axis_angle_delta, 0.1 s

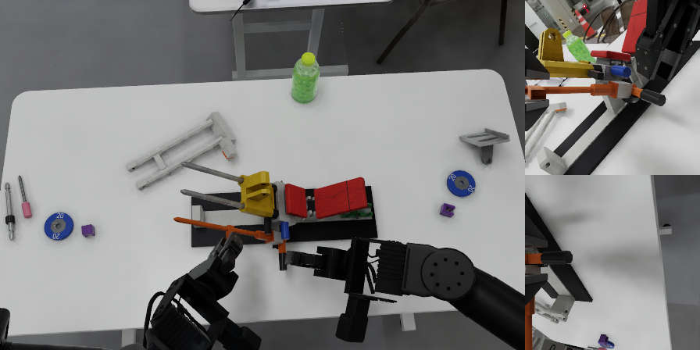R 371 -56 96, 29 67 -68, 1 71 70, 26. L 389 71 175, 76 -34 -55, -19 69 -70, 21. Camera 154 25 1107, 37 -2 -93, -6 -100 0

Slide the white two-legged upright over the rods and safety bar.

right position: -0.6 -1.6 1.8; rotation: -0.35 -0.89 0.30 0.2; gripper: 2.6
left position: -2.6 1.4 1.9; rotation: -0.42 0.70 0.57 3.3; gripper: 2.1
